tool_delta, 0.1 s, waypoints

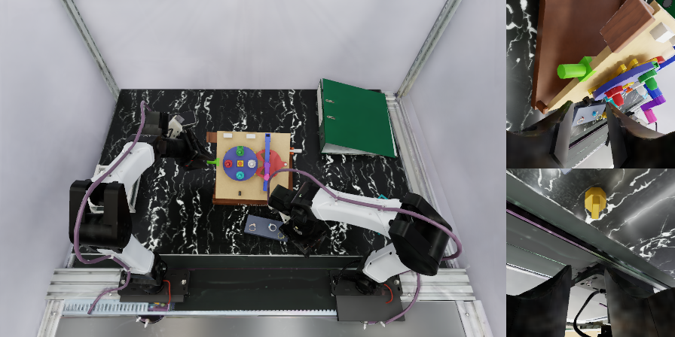R 157 901 262, 5 99 -9, 76 2 65, 36. L -152 825 522, 60 69 40, 67 -71 22, 37. Camera 968, -1 86 51, 100 1 0

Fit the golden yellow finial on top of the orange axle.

R522505493498513502501 L500500500500500500501
